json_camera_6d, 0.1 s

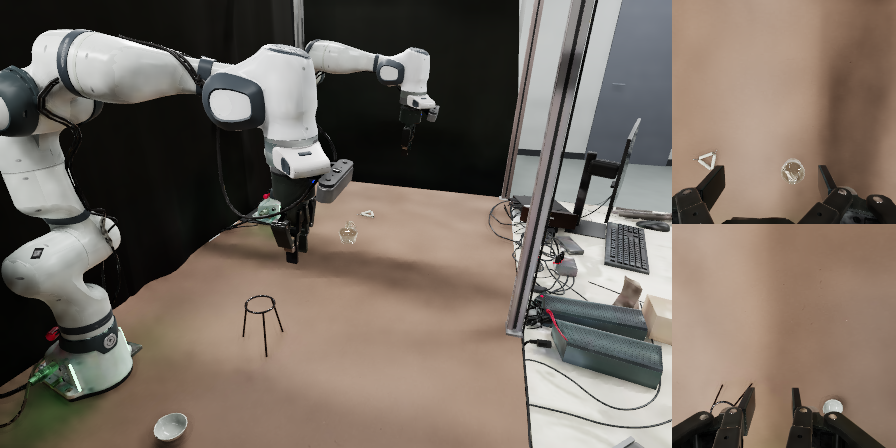R -73 51 782, 0 89 45, -35 42 -84, 36. L 260 -265 1546, -4 89 46, -29 43 -86, 87. Camera 767, 0 -92 -40
{"right": {"position": [-0.073, 0.051, 0.782], "rotation": [0.937, 0.154, -0.313, -0.349, 0.424, -0.836], "gripper": 0.036}, "left": {"position": [0.260, -0.265, 1.546], "rotation": [0.955, 0.170, -0.242, -0.293, 0.428, -0.855], "gripper": 0.087}}

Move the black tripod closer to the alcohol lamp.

{"right": {"position": [-0.104, 0.063, 0.823], "rotation": [0.928, 0.144, -0.344, -0.372, 0.408, -0.834], "gripper": 0.036}, "left": {"position": [0.260, -0.265, 1.546], "rotation": [0.955, 0.170, -0.242, -0.293, 0.428, -0.855], "gripper": 0.087}}
